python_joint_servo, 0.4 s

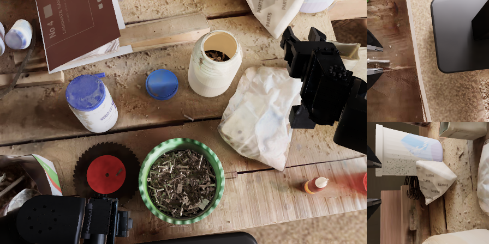R joints -90 -68 103 -123 71 -3 61, 546 -262 267, 86 -12 -50, 14 99 0, 44. L joints -56 67 -96 -135 -46 -22 -73, 208 180 38, 1 0 -100, 14 99 0, 24. Camera 191 23 898, 29 -3 -96, -10 -99 0
right.servo_j([-1.565, -1.192, 1.796, -2.149, 1.246, -0.048, 1.059])
right.gripper.move(0.044)
left.servo_j([-0.970, 1.162, -1.678, -2.359, -0.802, -0.382, -1.279])
left.gripper.move(0.024)

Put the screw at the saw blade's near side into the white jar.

right.gripper.move(0.045)
left.servo_j([-0.949, 1.137, -1.695, -2.308, -0.844, -0.384, -1.243])
left.gripper.move(0.026)
